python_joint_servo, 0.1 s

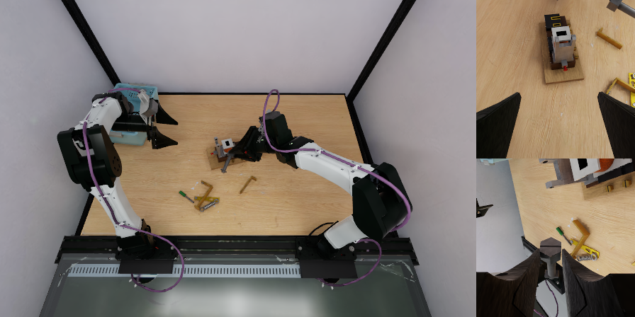R joints 34 90 58 -6 -21 64, 299 6 175, 41 71 -57, -11 -58 -81, 24. L joints 12 116 94 -85 76 106, 374 226 193, 13 -96 -24, -99 -14 2, 89. Camera -119 -3 849, 50 0 -86, 0 -100 0
right.servo_j([0.597, 1.573, 1.010, -0.104, -0.370, 1.108])
right.gripper.move(0.024)
left.servo_j([0.207, 2.029, 1.634, -1.486, 1.318, 1.857])
left.gripper.move(0.089)

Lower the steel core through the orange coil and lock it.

right.servo_j([0.487, 1.681, 1.152, 0.139, -0.650, 0.797])
right.gripper.move(0.010)
